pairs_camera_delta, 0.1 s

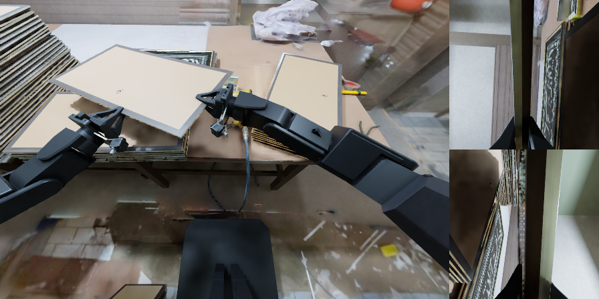R -72 -149 415, -94 -29 16, 0 -49 -87, 11. L -298 -109 404, 42 -78 46, 5 53 85, 9. Base. Camera 481, 0 -51 -86

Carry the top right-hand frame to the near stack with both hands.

R: position x=-27 y=-4 z=+11 rotation rx=-0.2 ry=-3.4 rz=-6.9 grip=-11 | L: position x=-20 y=+21 z=-3 rotation rx=-0.7 ry=-3.4 rz=-6.5 grip=-9 | base forward=+0 left=+0 turn_left=+0.0
